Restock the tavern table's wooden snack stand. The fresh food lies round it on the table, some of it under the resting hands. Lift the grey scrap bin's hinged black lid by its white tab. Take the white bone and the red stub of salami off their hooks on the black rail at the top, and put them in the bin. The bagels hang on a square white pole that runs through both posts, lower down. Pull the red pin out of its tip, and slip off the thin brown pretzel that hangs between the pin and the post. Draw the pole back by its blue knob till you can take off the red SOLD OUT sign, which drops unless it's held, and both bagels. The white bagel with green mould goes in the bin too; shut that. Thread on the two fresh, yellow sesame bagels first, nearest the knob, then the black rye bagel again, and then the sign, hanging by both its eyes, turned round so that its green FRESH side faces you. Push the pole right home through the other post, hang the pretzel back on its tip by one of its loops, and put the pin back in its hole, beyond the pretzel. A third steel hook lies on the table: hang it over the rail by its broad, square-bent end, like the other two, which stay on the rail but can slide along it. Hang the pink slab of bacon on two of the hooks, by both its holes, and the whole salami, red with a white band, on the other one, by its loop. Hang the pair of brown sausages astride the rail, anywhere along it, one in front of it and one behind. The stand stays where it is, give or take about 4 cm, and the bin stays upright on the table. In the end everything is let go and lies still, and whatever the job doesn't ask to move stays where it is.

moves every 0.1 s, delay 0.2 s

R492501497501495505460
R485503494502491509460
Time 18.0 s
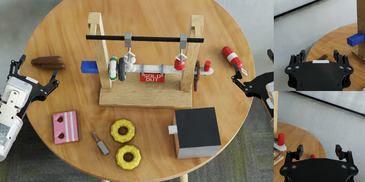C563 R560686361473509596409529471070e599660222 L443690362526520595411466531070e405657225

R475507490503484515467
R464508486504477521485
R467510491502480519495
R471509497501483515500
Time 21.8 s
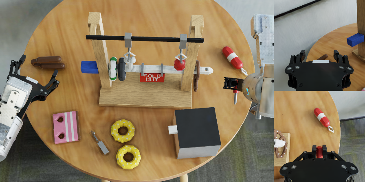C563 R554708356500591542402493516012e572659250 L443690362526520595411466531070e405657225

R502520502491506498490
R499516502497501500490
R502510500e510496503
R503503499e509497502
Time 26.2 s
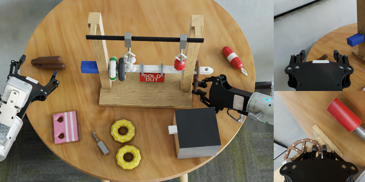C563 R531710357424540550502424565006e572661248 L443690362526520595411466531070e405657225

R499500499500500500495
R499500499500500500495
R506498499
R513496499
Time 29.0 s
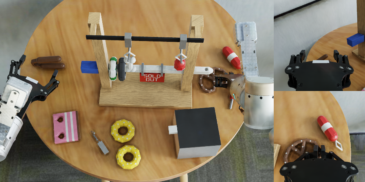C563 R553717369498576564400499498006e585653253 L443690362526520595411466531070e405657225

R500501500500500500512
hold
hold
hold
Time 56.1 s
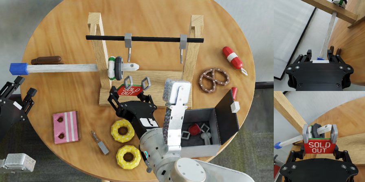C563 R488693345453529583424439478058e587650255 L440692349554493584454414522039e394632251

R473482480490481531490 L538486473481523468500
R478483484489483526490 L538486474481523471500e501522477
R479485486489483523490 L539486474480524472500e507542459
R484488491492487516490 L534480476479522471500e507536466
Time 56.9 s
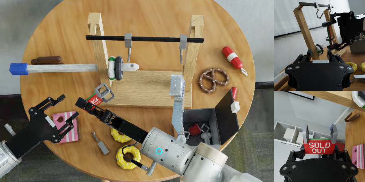C563 R470681333414500551487403478058e586654251 L465688335579486559439474575039e397641246

L522479502498506490500e511513497
L510491505500501497500
L502498502
hold
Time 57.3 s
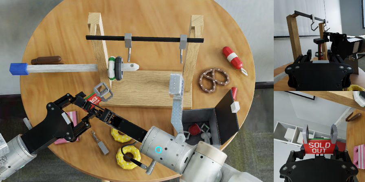C563 R470681333414500551487403478058e586654251 L474680334583477551445487583039e401646244

hold
hold
L500500500500500500461
L500500500500500500461
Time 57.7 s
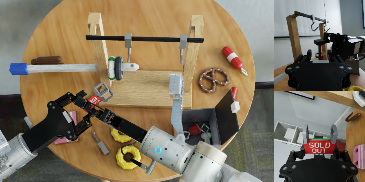C563 R470681333414500551487403478058e586654251 L474680334583477551445487583039e401646244

L500500500500500500474
L499500500500500500494
L499500500500500500495
L499500500500500500495
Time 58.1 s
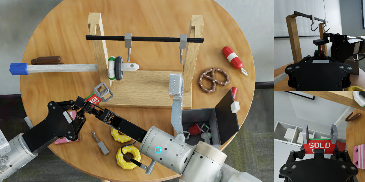C563 R470681333414500551487403478058e586654251 L474680334583477551445487583006e401646244

L499500500500500500495
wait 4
R500500500500500500514
R501500500500500500513
R501500500500500500510
hold
hold
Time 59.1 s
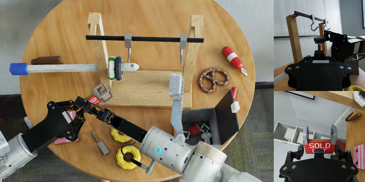C563 R471681333414500551487403478069e586654251 L474680334583477551445487583006e401646244

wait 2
R507500495 L496501498
R515500490 L492502495
R518501491499501500500 L490504494498500501495
R516501493498501500500 L490504495497500502495
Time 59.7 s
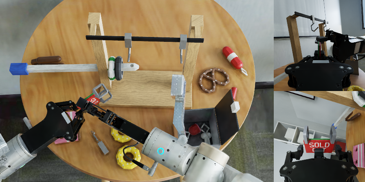C563 R473681331414500551487403478070e588654249 L473681333583477551445487583006e399646243

R515503504490504498500 L489504498491499506495e482490484
R516506514483507497500 L488505500485498510495e473480481
R516505524476512497500 L486499503482497511495
R518509532470516496500 L490500503480499512495
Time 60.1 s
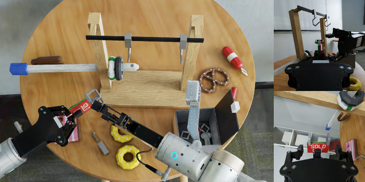C563 R480683333417510556484402493070e593653247 L467684333583492555444493583006e393641239

R517505535469519497500 L494497502486500509495
R516503538469521498500e471513504 L497496501491500506495
R512502537472522499500e459515507 L500499499495501503495
R512505536473523500500 L501498500
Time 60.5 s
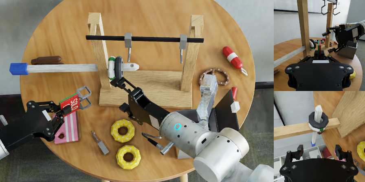C563 R489689347436544563483412544070e589653249 L463684334581516556443504582006e385632235

R505507529480517499500
R500501526488513499500e461500514
R492505516494506500500e464505504
R484507510498502502500
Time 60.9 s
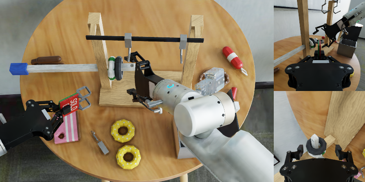C563 R494693359455564562497430571070e575655254 L463684334581517555443504582006e384630235

R485511507
R486508508
R491503505e484501500
R496500502e490503498
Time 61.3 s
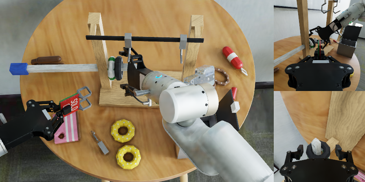C563 R488696363455565561500431572070e566656256 L463684334582517555443504582006e384630235

hold
hold
hold
R499501499499500500474
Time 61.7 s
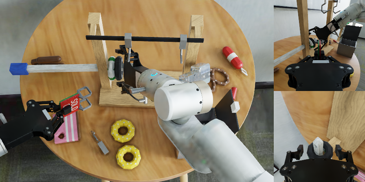C563 R487696363455565562499431572070e563656256 L463684334582517555443504582006e384630235

R500501499500500500474
R500500500500500500482
R500500500500500500490
R500499500500500500490
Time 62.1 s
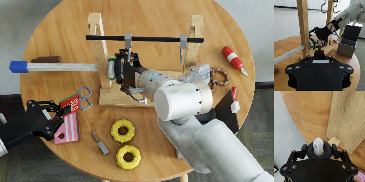C563 R487697363455565561499431572054e563656256 L463684334582517555443504582006e384630235

R500499500500500500490
R508497501
R515493502
R525494502
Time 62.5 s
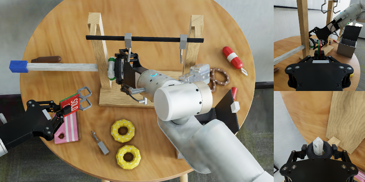C563 R488696363455565561499431573054e564657255 L463684334582517555443504582006e384630235

R528496501e513507489
R528500500e510508488
R524500500
R518496494504497495490
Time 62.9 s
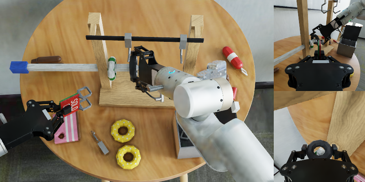C563 R498695363455565561499431573054e569658253 L463684334582517555443504582006e384630235

R513491489508494490490
R508485477513489481490
R509481469516485474490e529498490
R505484469517482471490e528495494
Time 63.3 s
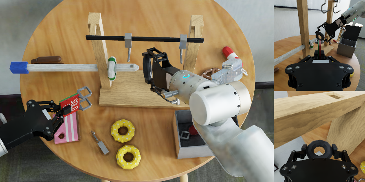C563 R505692359460565565482425564054e576658250 L463684334582517555443504582006e384630235

R503488473517482470490
R500499483517482469490
R497506492517482468490
R493521503517483465490
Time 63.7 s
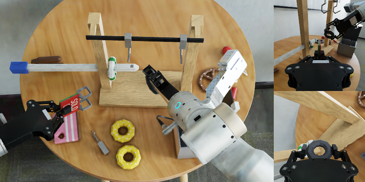C563 R507687349472564572436432536054e585656249 L463684334582517555443504582006e384630235

R490530512518483463490
R488537515515484464490
R487538517513486466490
R490532515510491474490
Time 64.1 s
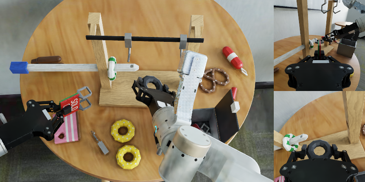C563 R504699352486556582404471504054e582652255 L463684334582517555443504582006e384630235

R492528510507494481490e473502506
R496521506503497490490
R498519500
R500510499
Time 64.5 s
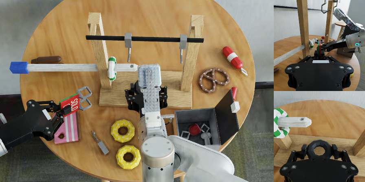C563 R501710357493550586400500492054e573651260 L463684334582517555443504582006e384630235

R500504499
hold
hold
R499499500501499500517
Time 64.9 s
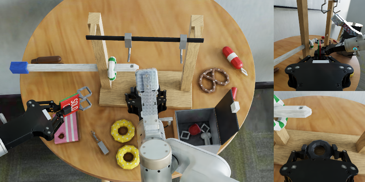C563 R502713357494551586400500493054e571652260 L463684334582517555443504582006e384630235

R499499500501499500517
R500500500500500500513
hold
hold
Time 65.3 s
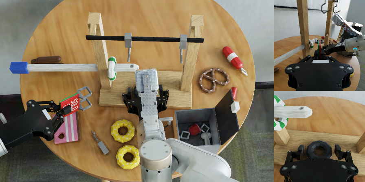C563 R502713357493550586400500492069e571652260 L463684334582517555443504582006e384630235

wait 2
R501493496
R501487491
R500484493499496497500
R499484496499493494500
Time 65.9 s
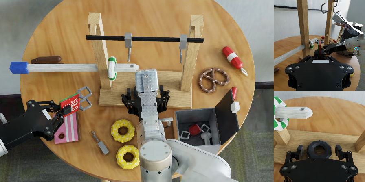C563 R502710355494550586400500492070e573651260 L463684334582517555443504582006e384630235

R499479503501483487500
R496478505500473480500
R498475510503468475500
R496472513506464474500
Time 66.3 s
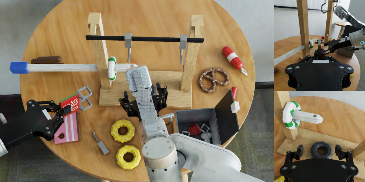C563 R500705354482556581407518468070e580644264 L463684334582517555443504582006e384630235

R495475512509463475500
R495477512511463475500
R492485509512463476500
R490488510514464479500e495466513
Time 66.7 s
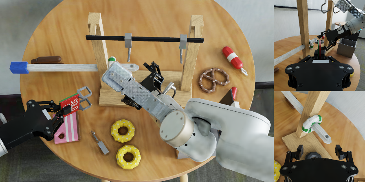C563 R495696356460559570450550429070e586627273 L463684334582517555443504582006e384630235

R489495508512472484500e490481509
R488500508509481489500
R486504508505490494500
R485507510502497498500
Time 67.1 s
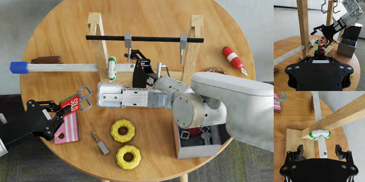C563 R490694359446559560495569428070e583617277 L463684334582517555443504582006e384630235

R485508508
R486510506
R492506504
R497502501
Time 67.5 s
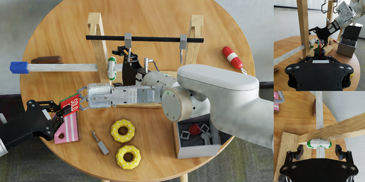C563 R484696363445559559498570429070e576617279 L463684334582517555443504582006e384630235

hold
hold
hold
R501501500500500500474
R501501500500500500474
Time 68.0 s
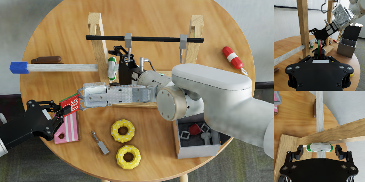C563 R483697363445559559499570429070e574618280 L463684334582517555443504582006e384630235

R501501500500500500482
R501501500500500500490
R501501500500500500490
R501500500500500500490
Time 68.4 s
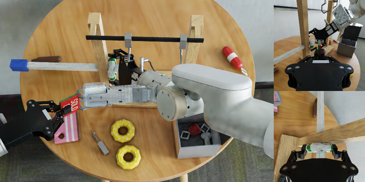C563 R483697363445559559499570429055e575618279 L463684334582517555443504582006e384630235

R508498500
R514495500
R523494501
R529495500
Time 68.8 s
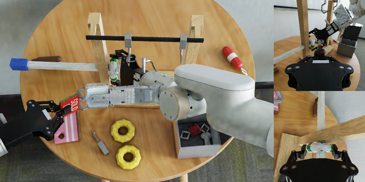C563 R486696363445559559498570429055e577618279 L463684334582517555443504582006e384630235

R532497500
R531497499
R525495497500499499490
R521494496501497498490
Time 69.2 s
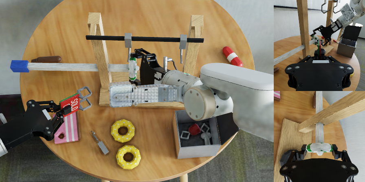C563 R498695362445559559498570429055e586615277 L463684334582517555443504582006e384630235

R522488487502492496490
R527485479502488493490
R529485476501488489490
R527486475499489486490e523475489
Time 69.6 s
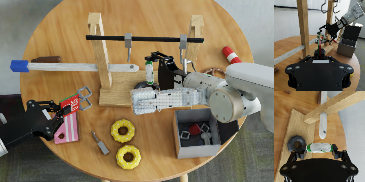C563 R508692356443562554511571430055e594609274 L463684334582517555443504582006e384630235

R525490471495490480490e513472493
R525493470491492476490
R520495470488492475490
R518498472486493474490
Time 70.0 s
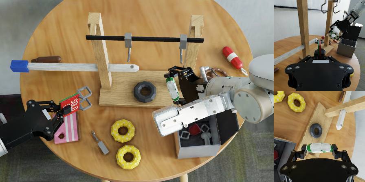C563 R520691343456581539539556427055e599598272 L463684334582517555443504582006e384630235

R515500474485493476490
R514502478485493479490
R512506484487494484490
R509509488490495488490
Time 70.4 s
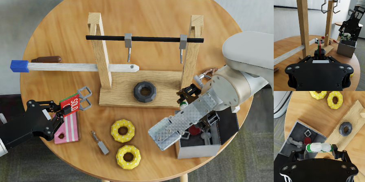C563 R527692330485598513561520423055e591590276 L463684334582517555443504582006e384630235

R505515494495498494490
R501521498
R501523499
R500522499
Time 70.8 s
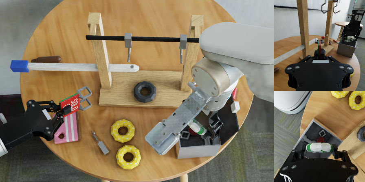C563 R529698328494600504565507424055e584590279 L463684334582517555443504582006e384630235

R500512499
R500504499
hold
hold
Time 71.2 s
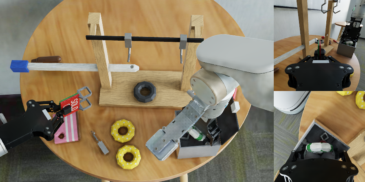C563 R529703327495600504565506424055e582594280 L463684334582517555443504582006e384630235

R500500500500500500514
R500500500500500500507
hold
hold
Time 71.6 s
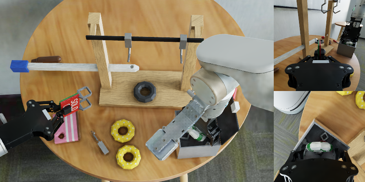C563 R529703327495600504565506424063e582594280 L463684334582517555443504582006e384630235

hold
hold
R500493500
R501485500
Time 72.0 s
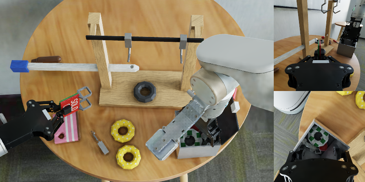C563 R529703327495600504565506424062e583593279 L463684334582517555443504582006e384630235

R502479500504507501500
R502477501508514501500
R503476498514523504500
R503474498519530506500
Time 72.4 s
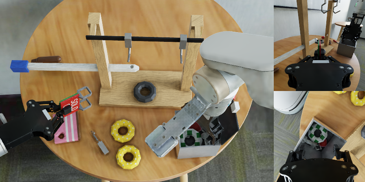C563 R531697327496599510556511418062e588591277 L463684334582517555443504582006e384630235

R505473494520533510500
R503473493521533513500
R504477490520532517500
R502479489520531520500
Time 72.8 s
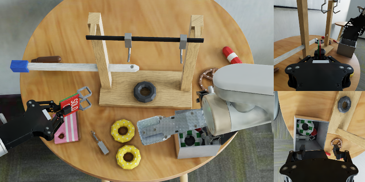C563 R533685329497590544509544411062e600594270 L463684334582517555443504582006e384630235

R505483489519530524500
R509476494524534527500e523561463
R516476492526537535500e526560454
R522476491528540541500e525556449
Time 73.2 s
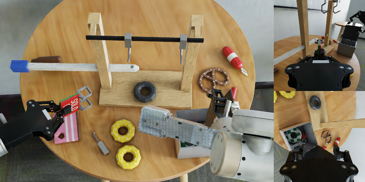C563 R532678328493576565470561427062e610611261 L463684334582517555443504582006e384630235

R530482488526539546500e525547444
R531492486523534547500e520538447
R526505486518523544500e516526452
R520511488516514543500
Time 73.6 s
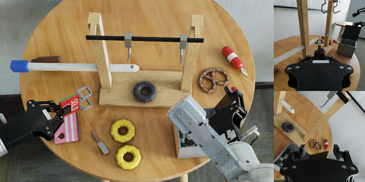C563 R537668328494541591415546474062e617626246 L463684334582517555443504582006e384630235

R520518492513509539500
R519521495511505536500
R515520496506503525500
R511514498504502515500e499511486
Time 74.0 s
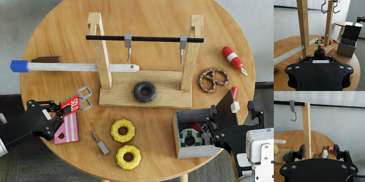C563 R544671325491513599401491492062e620634233 L463684334582517555443504582006e384630235

R504505500502500507500e499507491
R502504499
hold
hold
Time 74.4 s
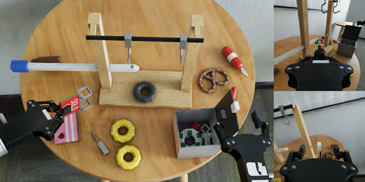C563 R546675324491509599403478493062e620637229 L463684334582517555443504582006e384630235

hold
R499499507501500500460
R497500514501500500460
R496500517501500499471
R496498515501500498490
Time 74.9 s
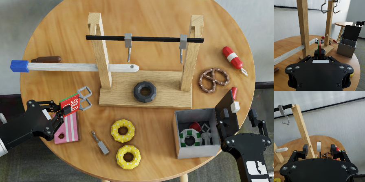C563 R546676327491509599403478493031e619637230 L463684334582517555443504582006e384630235

R489497509501500489500
R482496504502500481500
R470498499504499471500
R462502497504499463500
